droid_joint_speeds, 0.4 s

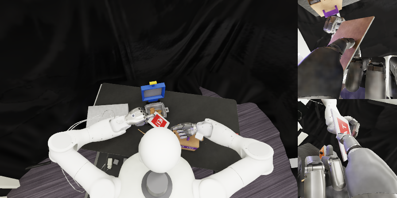R joints 97 -62 -39 100 32 40 -22, 335 -105 268, -27 87 42, 1 -43 90, 25, tips -41 -82 202, -39 -116 200, -23 -72 106, -6 -78 95, 15 -80 89. L joints 107 -55 -38 113 -108 -51 1, 394 10 309, 29 -81 -52, 40 -39 83, 1, tips -38 93 192, -38 104 193, -18 76 104, 0 81 93, 21 83 87. Camera 10 32 1243, 48 1 -88, 2 -100 0

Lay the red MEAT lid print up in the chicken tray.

[-0.15, -0.12, -0.09, 0.26, 0.52, -0.14, 0.08, 0.72, 0.000, 0.000, 0.000, 0.000, 0.000, 0.000, 0.000, 0.000, 0.000, 0.000, 0.000, 0.000, 0.000, 0.000, 0.000, 0.02, 0.12, 0.24, -0.04, -0.57, 0.29, -0.05, 1.00, 0.000, 0.000, 0.000, 0.000, 0.000, 0.000, 0.000, 0.000, 0.000, 0.000, 0.000, 0.000, 0.000, 0.000, 0.000]
